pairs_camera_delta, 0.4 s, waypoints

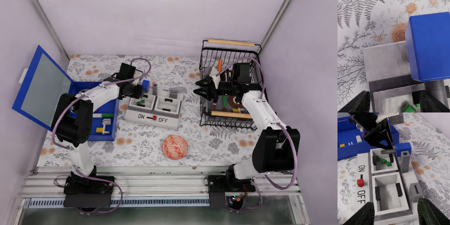R 125 -104 859, -87 -9 49, 35 -80 49, 37. L -165 -113 1021, 17 -5 98, 93 33 -14, 45. Camera 937, 4 -50 -87

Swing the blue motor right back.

R: position x=+0 y=+0 z=+0 rotation rx=-0.1 ry=+0.0 rz=+0.0 grip=+1 | L: position x=+3 y=+4 z=+3 rotation rx=-0.7 ry=-0.1 rz=+0.1 grip=+1
